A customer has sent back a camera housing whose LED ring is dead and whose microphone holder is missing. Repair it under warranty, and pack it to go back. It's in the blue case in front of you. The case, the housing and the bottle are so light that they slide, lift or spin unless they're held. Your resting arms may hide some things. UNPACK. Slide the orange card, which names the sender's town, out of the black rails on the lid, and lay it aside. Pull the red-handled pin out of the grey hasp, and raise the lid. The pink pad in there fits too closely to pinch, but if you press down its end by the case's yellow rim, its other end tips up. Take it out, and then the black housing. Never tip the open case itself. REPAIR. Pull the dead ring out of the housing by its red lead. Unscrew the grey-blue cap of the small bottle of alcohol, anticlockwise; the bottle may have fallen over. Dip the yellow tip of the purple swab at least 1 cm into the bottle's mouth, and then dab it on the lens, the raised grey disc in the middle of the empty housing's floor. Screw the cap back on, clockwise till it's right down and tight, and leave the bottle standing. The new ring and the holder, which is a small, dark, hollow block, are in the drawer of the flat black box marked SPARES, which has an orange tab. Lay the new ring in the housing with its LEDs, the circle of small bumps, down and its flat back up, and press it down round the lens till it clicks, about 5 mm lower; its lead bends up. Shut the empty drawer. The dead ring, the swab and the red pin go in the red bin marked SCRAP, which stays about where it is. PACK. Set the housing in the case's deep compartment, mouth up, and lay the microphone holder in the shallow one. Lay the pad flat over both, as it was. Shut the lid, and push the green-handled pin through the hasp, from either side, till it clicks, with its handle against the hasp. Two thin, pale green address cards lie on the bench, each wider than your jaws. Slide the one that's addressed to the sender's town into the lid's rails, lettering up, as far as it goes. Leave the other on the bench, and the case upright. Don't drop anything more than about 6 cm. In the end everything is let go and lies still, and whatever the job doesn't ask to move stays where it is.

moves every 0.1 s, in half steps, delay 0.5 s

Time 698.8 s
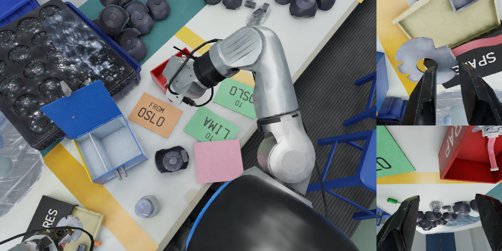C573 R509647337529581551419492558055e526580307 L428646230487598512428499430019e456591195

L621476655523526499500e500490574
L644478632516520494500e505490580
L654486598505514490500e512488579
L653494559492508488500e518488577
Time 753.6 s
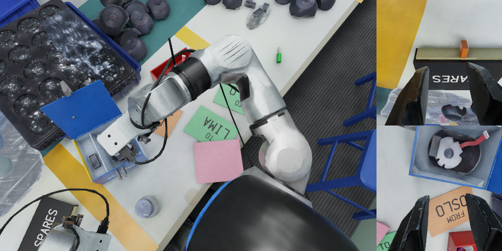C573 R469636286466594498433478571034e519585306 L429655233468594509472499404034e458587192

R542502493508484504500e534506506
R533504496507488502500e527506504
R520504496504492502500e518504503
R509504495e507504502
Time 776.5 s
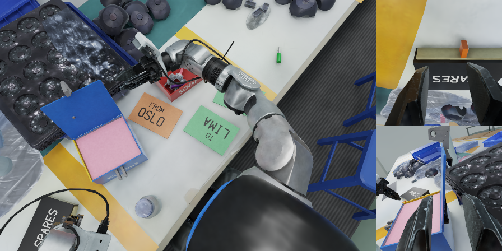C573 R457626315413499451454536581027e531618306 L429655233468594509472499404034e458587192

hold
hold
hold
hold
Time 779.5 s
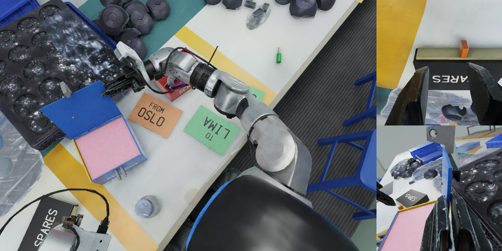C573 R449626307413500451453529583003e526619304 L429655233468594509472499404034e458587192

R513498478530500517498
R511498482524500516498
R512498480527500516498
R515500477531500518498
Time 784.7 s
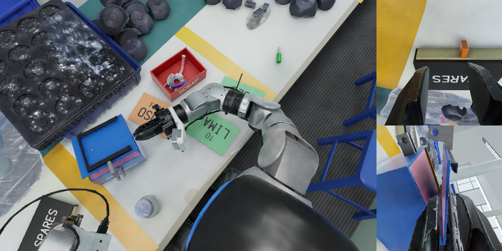C573 R467641285413500451486404525015e547631298 L429655233468594509472499404034e458587192

R511500507
R507498505
R504500505
R503502503
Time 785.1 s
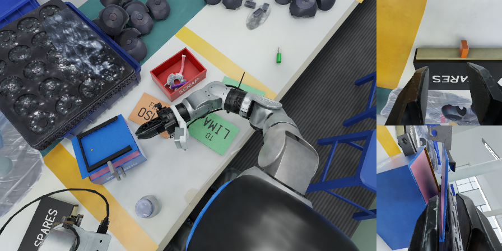C573 R468641286413500451486404525015e548631298 L429655233468594509472499404034e458587192

hold
hold
hold
L502498506500502500500e500500503
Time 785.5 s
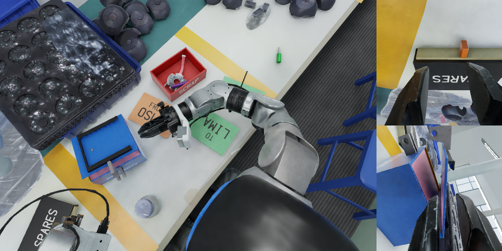C573 R470641286413500451486404525015e549630299 L429655233468594509472499404034e458587192

L508490519497508497500e496496514
L517476538495516491500e493490529
L529458556491524487500e491482545
L540442571491532484500e491476555
L555428580490540482500e496472564
L568418584491548484500e502468567
L577410581493554485500e507466567
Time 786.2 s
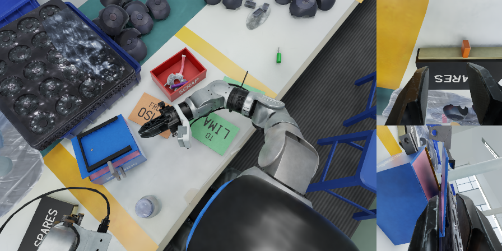C573 R470641286413500451486404525015e549630299 L430654234469595508470499405034e458587193

L581410573495558488500e515466564
L580414563498558491500e518468558
L572424551500552494500e519472547
L558440537502542496500e517478535
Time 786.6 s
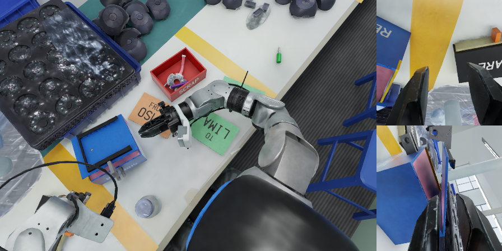C573 R470641287413500451486404525015e549630299 L439642250481598508446496416034e456582205

L538458523502528496500e512486521
L518476511503512497500e508492509
L507488505
L501492502
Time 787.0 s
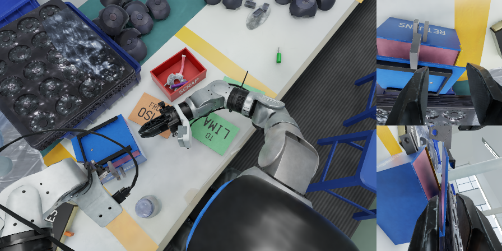C573 R470641287413500451486404525015e549630299 L451630261488599509422497438034e458578215

L501494502
L501494502
L501494502
L500494500
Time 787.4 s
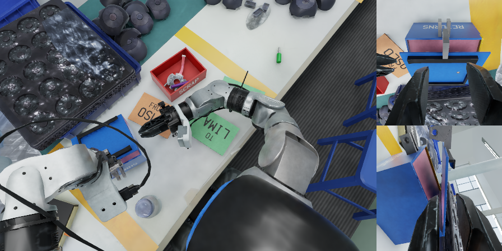C573 R470641287413500451486404525015e549630299 L457624265492599511413498451034e460575220

hold
hold
hold
hold
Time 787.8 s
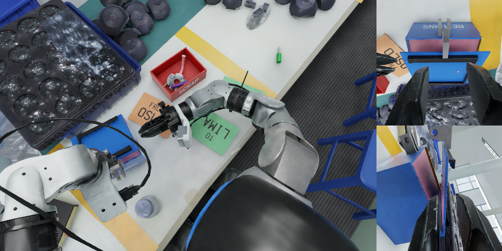C573 R470641287413500451486404525015e549630299 L457623265492599512413498451034e460575220

L498512501
L497524503
L496534501
L496536501
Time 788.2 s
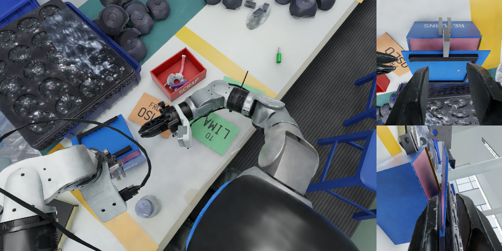C573 R470641287413500451486404525015e549630299 L457623265492599512413499451034e460575219

L497536503
L497526503
L497526503
L495530504
L497534505
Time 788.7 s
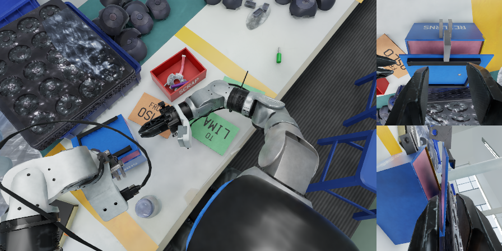C573 R470641287413500451486404525015e549630299 L457627265493599512413499451034e459577219

L497534505
L500530506
L500522506
L501514504
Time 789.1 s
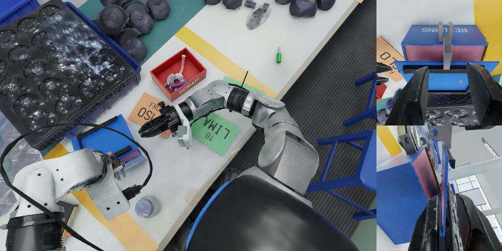C573 R470641287413500451486404525015e549630299 L457632265493599512413500450034e458580219

L501508502500502500466
L501506502500502500466
L503506500498502501482
L503504500498502501494
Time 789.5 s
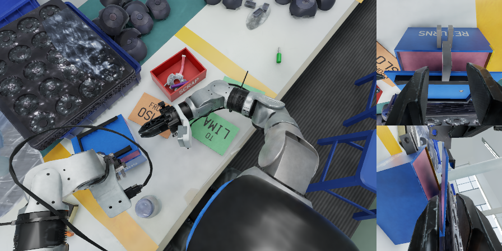C573 R470641287413500451486404525015e549630299 L456637266492599512413499450034e457583220

L503504500498502501494
L503504500499502498494
L502512499505502503494
L502518496511500507493
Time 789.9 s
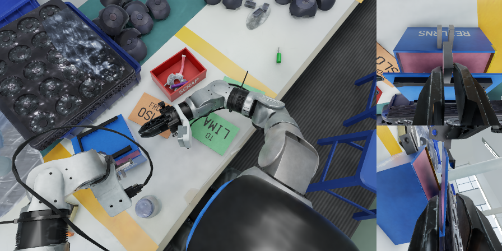C573 R470641287413500451486404525015e549630299 L456637266492599512413499450008e457583220

L502522496515500508493
L503520497512500508493
L502516499511500507493
L502514499511500507493
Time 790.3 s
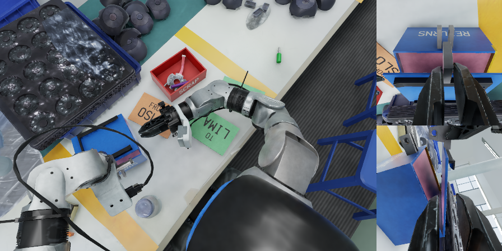C573 R470641287413500451486404525015e549630299 L456638266492599513413499451008e456584219

L502514499511500507493
L502514499510500505493
L499512498510500505493
L502510499508502504493
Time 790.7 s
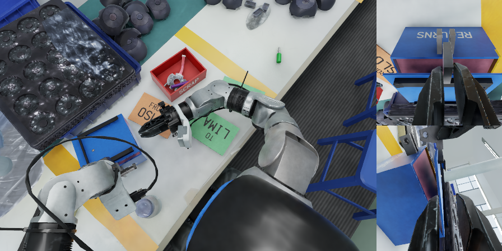C573 R470641287413500451486404525015e549630299 L457641266488597520413499451008e455586215

L502508499505500503493
L500508500505500503493
L500510500507500505493
L499510498508500504493
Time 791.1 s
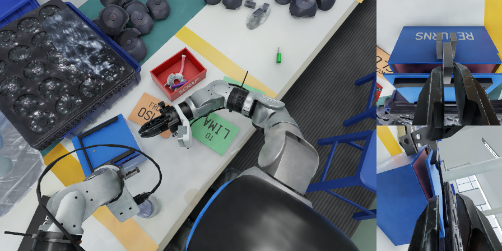C573 R470641287413500451486404525015e549630299 L457644265484595526413499450008e454588212

L499510498508500504493
L499510498508500504493
L500512500508500506493
L500512500508500506493
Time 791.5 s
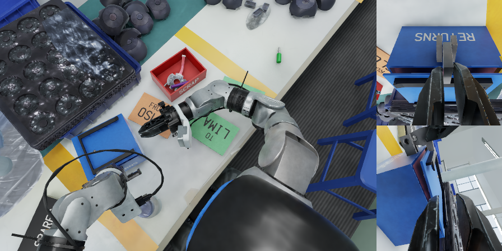C573 R470641287413500451486404525015e549630299 L457645265482594530413499450008e454590210

L499508498505500503493
L499504498
L499504498
L499504498
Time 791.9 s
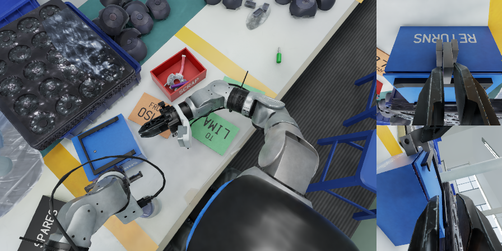C573 R470641287413500451486404525015e549630299 L457647265480592534413499451008e454592208

L500506497
L499504498
L499504498
L500504497
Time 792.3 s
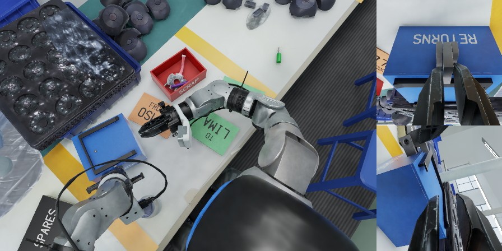C573 R470641287413500451486404525015e549630299 L457648265478591536413499451008e453593207

L500504497
L499504498
L499504498
L499504498
L500504497
L500504497
R498494507498502501500e500500500 L500504497
R492482525491512505500e503502497 L500504497
R488466554482528513500e509504495 L500504497
R489452588473546518500e515508490 L500504497
R496438622465560524500e521512485 L500504497
R513430654458572531500e523512481 L500504497
R542436685451584531500e527512480 L500504497
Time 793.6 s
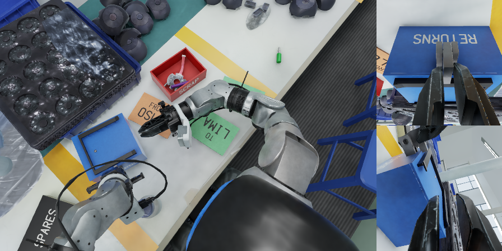C573 R470641287412499452487404526015e549630298 L457648265478591537413499451008e453593207

R578450706445592531500e532512476 L500504497
R619468714441596532500e535512473 L500504497
R657490710436600533500e535510470 L500504497
R694518692435600532500e538508468 L499504498
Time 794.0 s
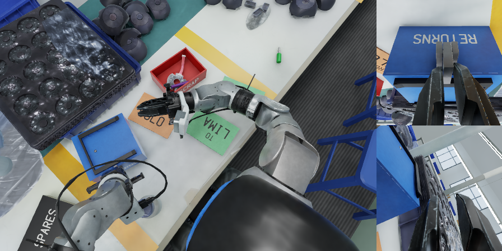C573 R469632307403481487511412546015e553632296 L457648265478590537413499451008e453593207

R719542663433596533500e540504466 L500504497
R732560625435592532500e540502466 L500504497
R734574584435586532500e538500465 L500504497
R723580547438578529500e538498465 L500504497
